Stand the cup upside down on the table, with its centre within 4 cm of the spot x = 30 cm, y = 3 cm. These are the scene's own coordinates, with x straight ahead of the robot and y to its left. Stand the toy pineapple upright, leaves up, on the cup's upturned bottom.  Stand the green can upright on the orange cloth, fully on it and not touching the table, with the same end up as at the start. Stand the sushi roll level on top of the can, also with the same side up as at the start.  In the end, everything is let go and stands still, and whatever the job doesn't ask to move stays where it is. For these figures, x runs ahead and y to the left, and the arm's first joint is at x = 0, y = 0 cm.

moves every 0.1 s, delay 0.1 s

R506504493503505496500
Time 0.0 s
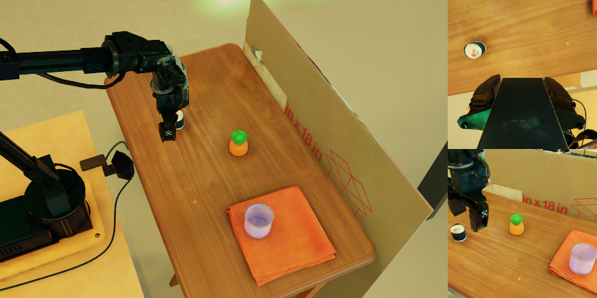C552 R474658382499600506482494598052

R512510486505510494500
R516512481510515483500
R517511480515517472500
R515509480515516467500
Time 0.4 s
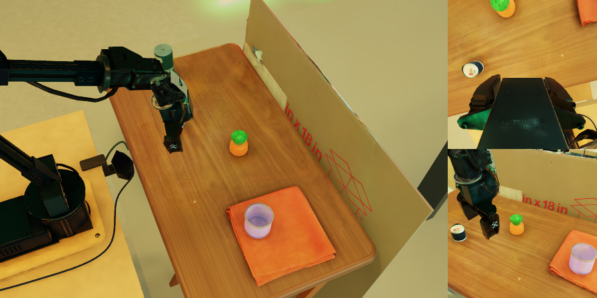C552 R481663378526595518495483598052

R514508479512515466500
R514511480507514470500
R513514479504514474500
R512515481501512477500
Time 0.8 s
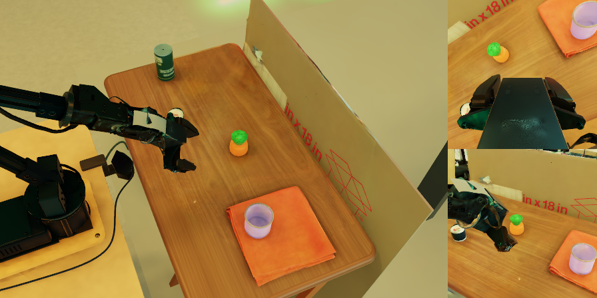C552 R488665373566572522501471596052

R511515480498512479500
R511516482494510481500
R511518482490510484500
R513519482487510486500
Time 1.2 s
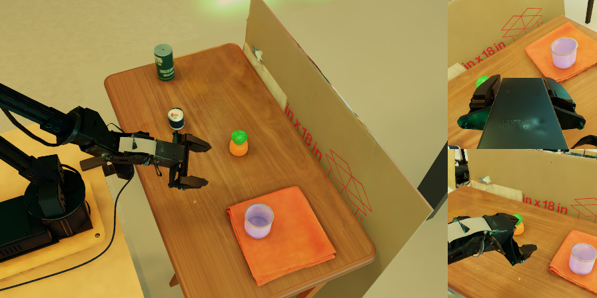C552 R495666365590542508505471596052

R514519482484509487500
R515521479480511488500
R517522475478513487500
R518523476483512492500
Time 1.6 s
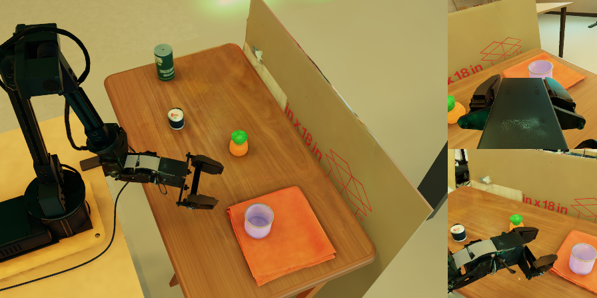C552 R502669356598516487515489598052

R518525475489511498500
R510517482494508501500
R503509489497504501500
R501504495
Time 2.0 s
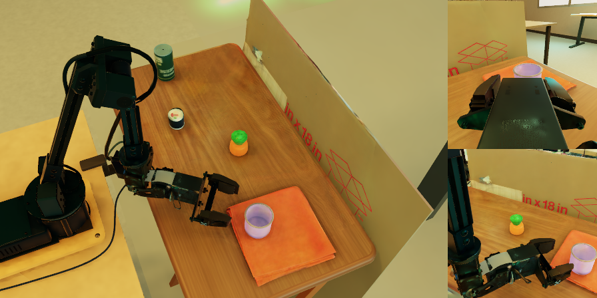C552 R507674351597508477523499597052

R501503496
R501503497
R501503497
R501502498
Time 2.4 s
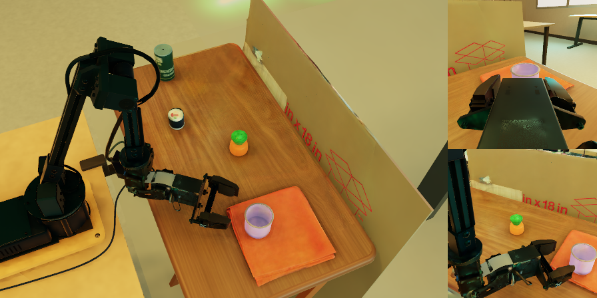C552 R507674350597508476524500597052

hold
hold
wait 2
R506505499500500501500
R512509497500500502500
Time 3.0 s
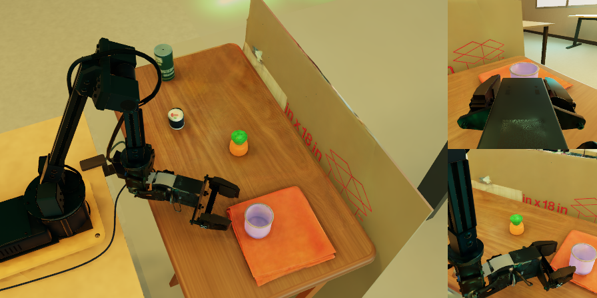C552 R508675350597508476525500597052

R520510494
R526510492500499501500
R523507492
R517506492
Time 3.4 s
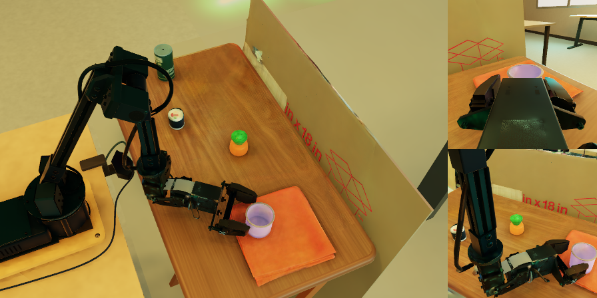C552 R517678347597508476524501597052

R512504495
R509503496
R504502498
R502502500
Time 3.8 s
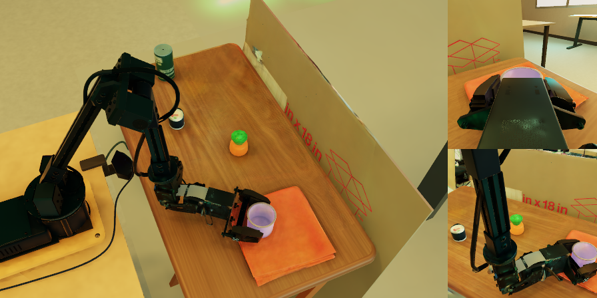C552 R520679346597508475525501597052

R500502501501500501485
R500501501501500501485
R500501501500500501489
R500501501500500501489
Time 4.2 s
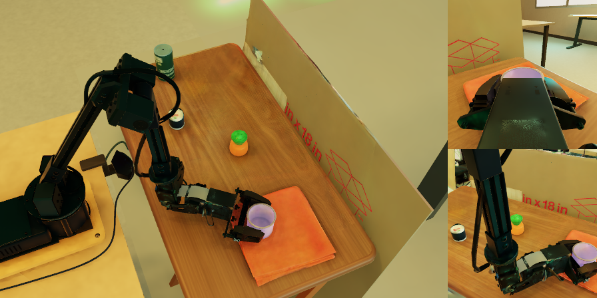C552 R521679346597508475525501597048

R500501501501499500489
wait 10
R498492501
R496484501
R495478509495496502490
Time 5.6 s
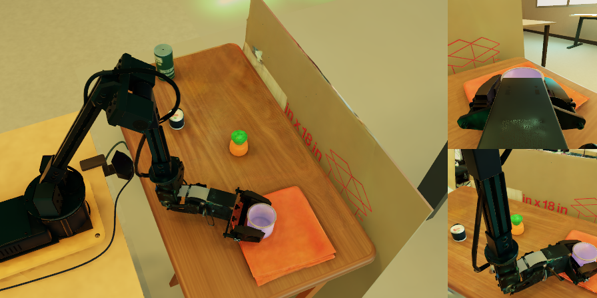C552 R521679346597509476524501597048

R493473517488492502490
R490477522474488504490
R488483525463485507490
R487490524459484508490
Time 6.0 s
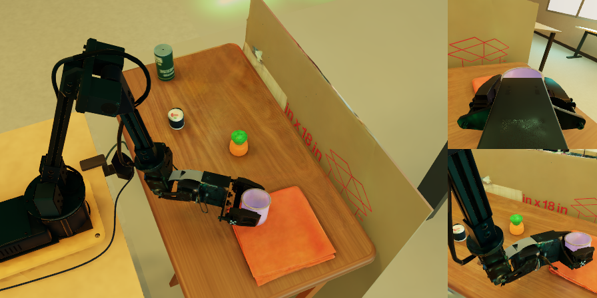C552 R518672350598511483513530595048

R488491522459483506490
R488494520458483504490
R488496520458484503490
R488497520458484502490
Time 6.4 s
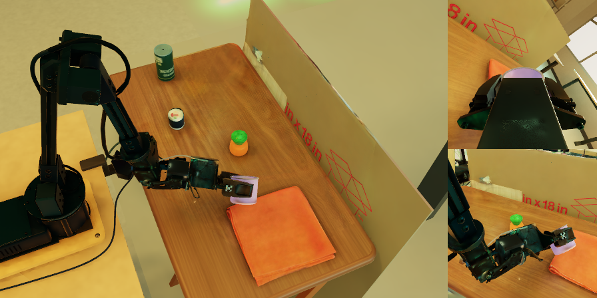C552 R513669359599516498487585552048

R488497521459482501490
R488498521459482500490
R488498520459482498490
R488499520459481497490
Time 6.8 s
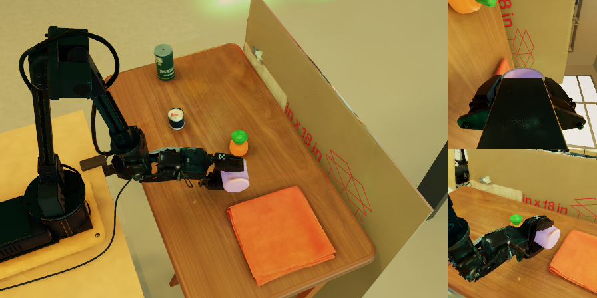C552 R509668367597521512481597488048

R488500520459481496490
R488500519460481494490
R488500520461480493490
R487502519461479492490
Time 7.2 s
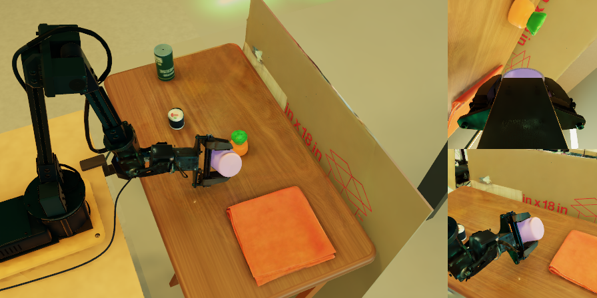C552 R505669376594525524498572431048

R487505519461479491490
R487506519461479489490
R487507521462478487490
R489511522473481489490
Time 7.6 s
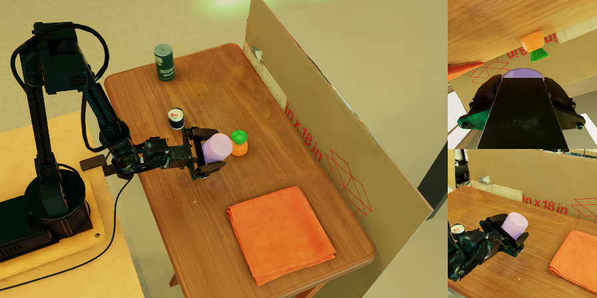C552 R501670384590528534527527408048

R491516522483484491490
R495518513491492496490
R498518504497498499490
R500512502
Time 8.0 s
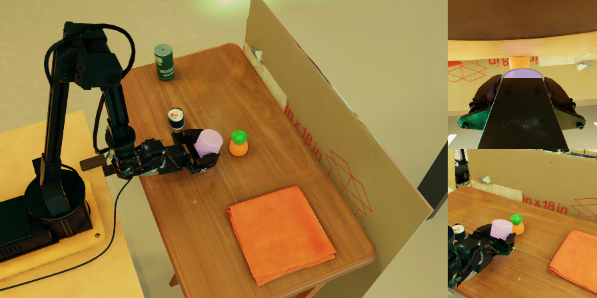C552 R497677390585529543544504410048

R499509502500499500490
R500503502
hold
hold
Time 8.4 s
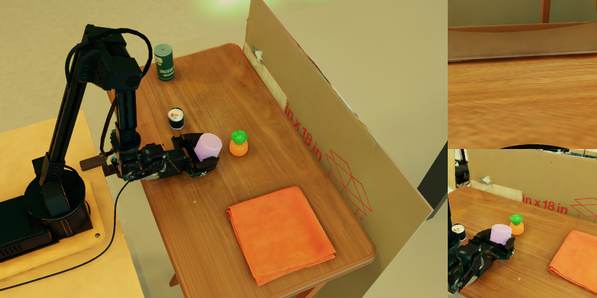C552 R497680391585529544545504411048

R501498500
R501498500
R501499500
hold
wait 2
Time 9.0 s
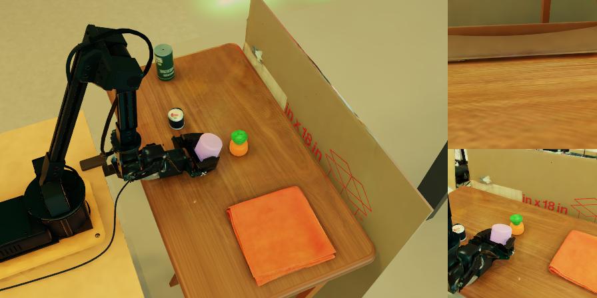C552 R497680391585529544545504411048

R500499500500500500514
R500499500500500500505
hold
hold
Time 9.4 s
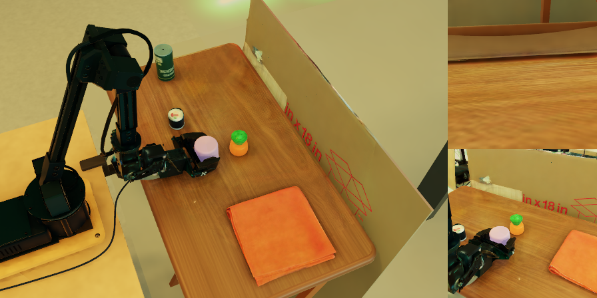C552 R497680391585529544545504411051

hold
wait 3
R497494498
R495488497499501501500
R493474496
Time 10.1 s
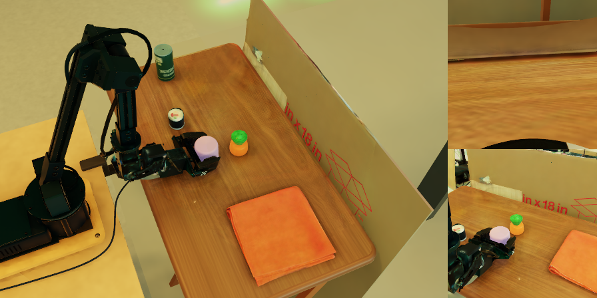C552 R497678391585529544545503411051

R492463496
R499456498516506505500
R506457500531511512500
R509467500534515519500
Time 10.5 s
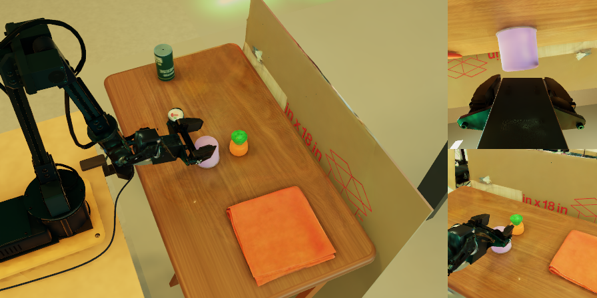C552 R495666389584533543536525410051

R510476500532516523500
R511483502531517526500
R512487504529518527500
R513493505525520529500
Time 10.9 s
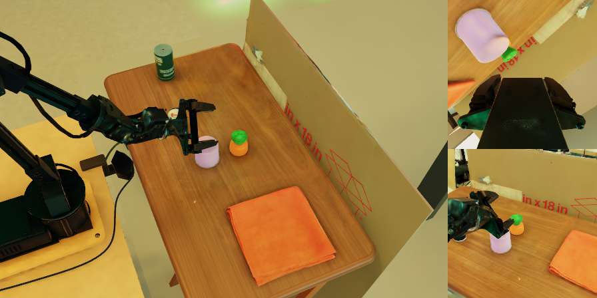C552 R500661390578548540496568427051

R512499506522521531500
R513500506520524531500
R513501506518525531500
R512503504515528530500
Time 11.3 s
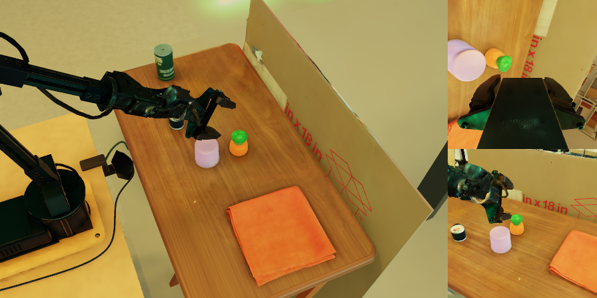C552 R505660391564569534443572461051

R511505505513528530500
R510508505510530530500
R510509505507532530500
R508512504503532529500
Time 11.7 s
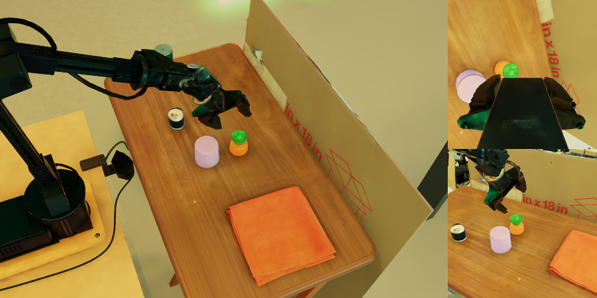C552 R508663391546586524412547499051

R507514503501533528500
R505516502498532526500
R503518501495531525500
R502520499494523520500
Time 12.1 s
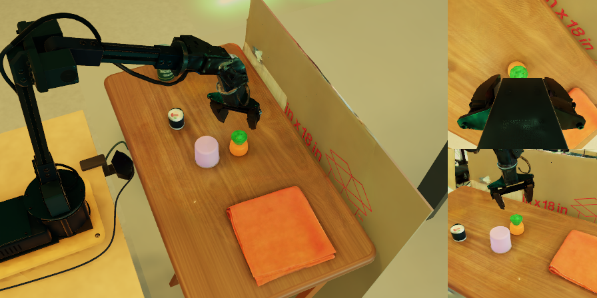C552 R509667392517598510411511543051

R502521499493514515500
R500514499496507509500
R500506499498503503500
R499502499
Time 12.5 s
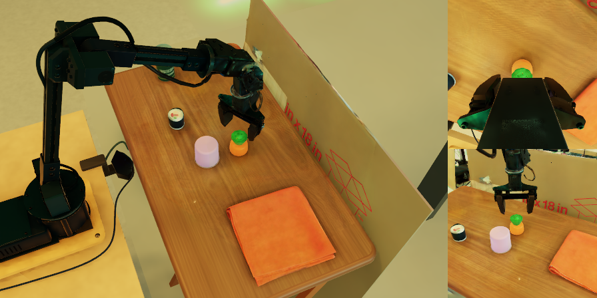C552 R508673392501600502419500558051

hold
R498508499
R496516500499499500500
R496521500
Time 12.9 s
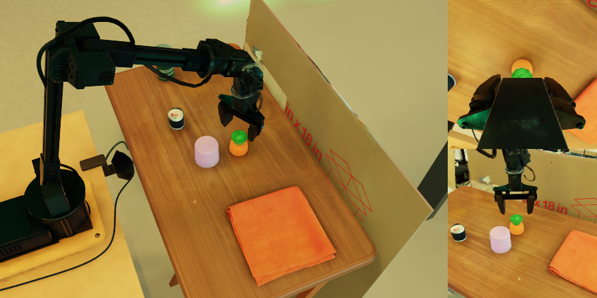C552 R509675392502600502419501559051

R496522499
R497518499
R498514498
R498511498
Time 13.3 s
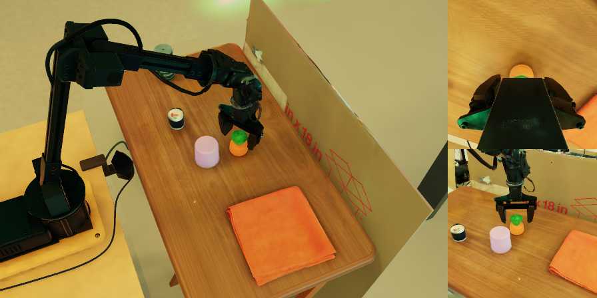C552 R509680392502600502419500559051

R498510498
R498507499500501501470
R498504499500501501470
R498503499500500501481
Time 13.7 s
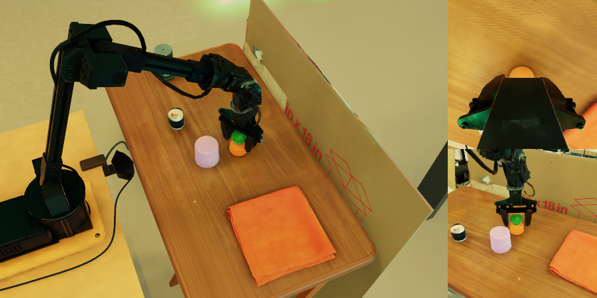C552 R509683392502600502419500558035

R498503499499500501492
R498503499499501501492
R498503499500500501492
R498502499
R498502500
R499502500
R499502500
R499501499
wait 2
R501490501500500499490
R502479501
R500465502501492498490
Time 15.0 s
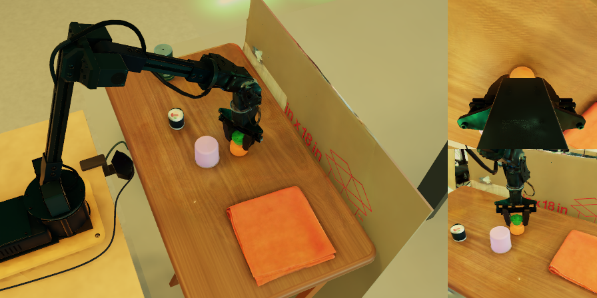C552 R507682391499600501419499559029

R498455503501483498490
R491452499502478497490
R483458495501476498490
R474472492501475497490
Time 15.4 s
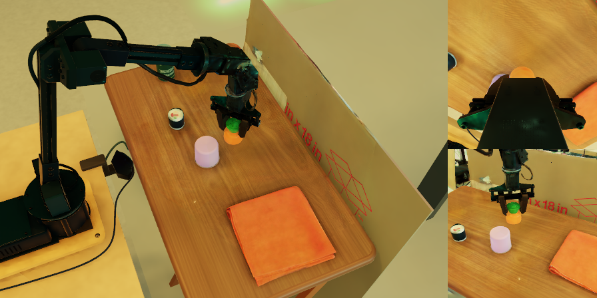C552 R504668390499600501406499535029

R468486490502475497490
R474498492501483497490
R482504495501492497490
R491510498500497499490
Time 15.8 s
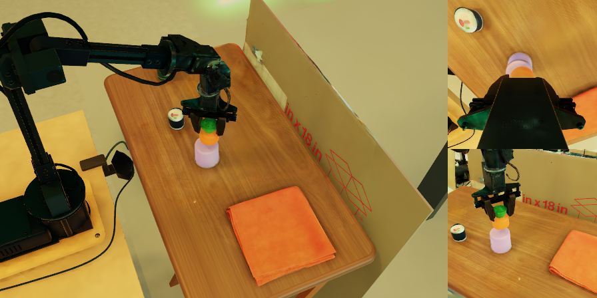C552 R494668386498600501401498513029

R497512499
R501509501
R501505501
R502502501
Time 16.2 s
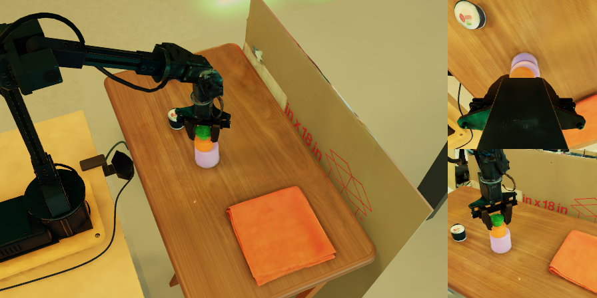C552 R492671386500600502401500512029

hold
hold
hold
R501500501500499500524
R500500500500499500524
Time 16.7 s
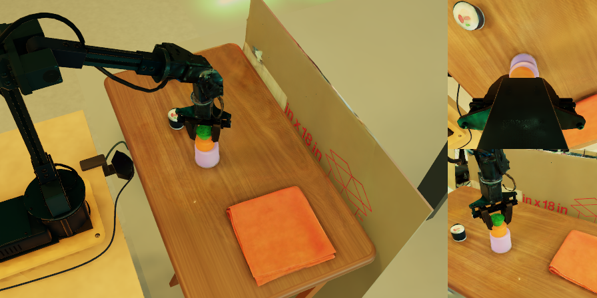C552 R493671386501600502401500512035

R500501500500499500517
R501497501
R501496501
R501497500
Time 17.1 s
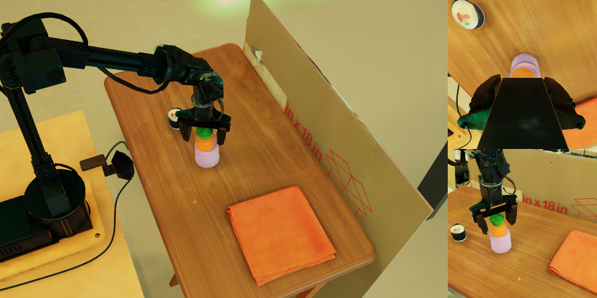C552 R492673386499600501401499511051

hold
hold
hold
R501490501
R503480502501500499500
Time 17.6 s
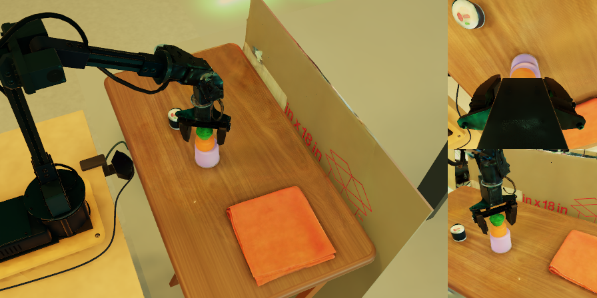C552 R492673386499600501401499511051

R502474502
R501471503
R494479517500496499500
R489486532500491500500
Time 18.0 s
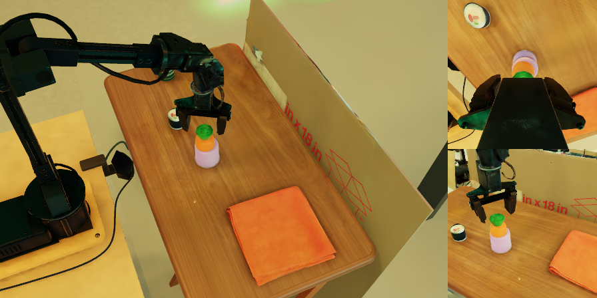C552 R492664387499600501400499509051

R480494549500486500500
R476497559500487500500
R472501563500487500500
R471504564499488501500
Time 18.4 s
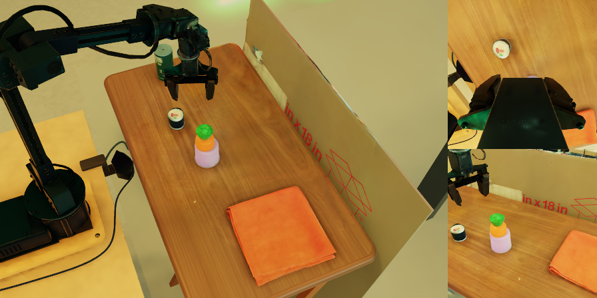C552 R485660408501600502400501492051

R471506562499490501500
R471508563499492500500
R472509559499493500500
R472509557499493501500
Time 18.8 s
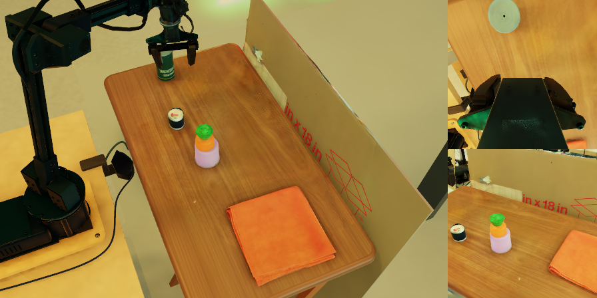C552 R475662432501600502402501482051

R478508544499494501500
R483508533499495500500
R491505517
R496503506
